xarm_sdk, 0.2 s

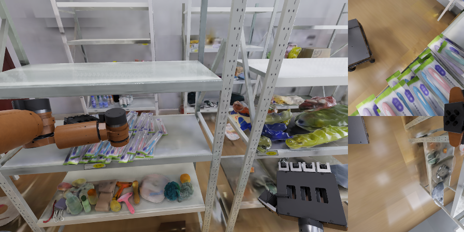R 533 -268 146, 42 -30 -85, -59 62 -51, 47, tips -96 -74 149, -100 -121 152, -76 -139 151, -37 -90 44, -18 -109 36. L 680 634 99, 3 15 -99, -30 95 14, 45, tips -95 75 148, -99 120 151, -75 138 150, -37 90 42, -18 109 35. Base. Head 14 28. Camera 86 13 619, 86 22 -47, 24 -97 0
right.set_servo_cartesian([532.7, -267.6, 146.3, -149.0, 4.7, -133.6])
right.set_gripper_position(264)
right.move_thumb(-95.7, -73.8, 149.1)
right.move_index(-100.3, -121.0, 152.5)
right.move_middle(-76.3, -138.9, 150.8)
right.move_ring(-36.9, -90.3, 43.6)
right.move_little(-18.2, -108.8, 36.4)
left.set_servo_cartesian([679.9, 634.1, 99.1, 172.0, 4.2, -163.2])
left.set_gripper_position(254)
left.move_thumb(-95.1, 74.5, 148.4)
left.move_index(-99.2, 120.1, 151.3)
left.move_middle(-75.3, 138.0, 149.8)
left.move_ring(-36.8, 90.4, 42.5)
left.move_little(-18.3, 109.1, 34.9)
base.move(0.0, 0.0, 0.0)
head.move(13.8, 27.9)

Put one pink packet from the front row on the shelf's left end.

right.set_servo_cartesian([532.6, -267.6, 146.3, -149.0, 4.7, -133.6])
right.set_gripper_position(259)
right.move_thumb(-95.8, -73.4, 149.5)
right.move_index(-99.8, -120.4, 152.4)
right.move_middle(-75.7, -138.1, 150.7)
right.move_ring(-37.1, -90.4, 43.3)
right.move_little(-18.5, -108.9, 35.8)
left.set_servo_cartesian([680.0, 634.1, 99.1, 172.1, 4.2, -163.2])
left.set_gripper_position(247)
left.move_thumb(-95.0, 74.1, 148.8)
left.move_index(-98.8, 119.6, 151.2)
left.move_middle(-75.3, 138.1, 149.9)
left.move_ring(-37.1, 90.7, 42.1)
left.move_little(-18.6, 109.3, 34.5)
base.move(0.6, -0.2, -0.2)
